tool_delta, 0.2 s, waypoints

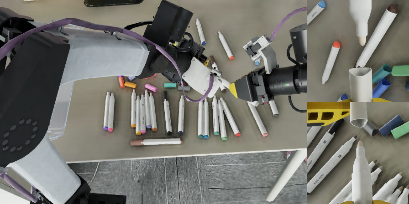R 168 505 349, -73 60 32, 63 42 65, 11. L 94 505 411, 61 69 38, -49 71 -50, 11. Camera 606, -4 85 53, 100 4 0

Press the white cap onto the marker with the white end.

R500500500500500500489 L500503502499500500489
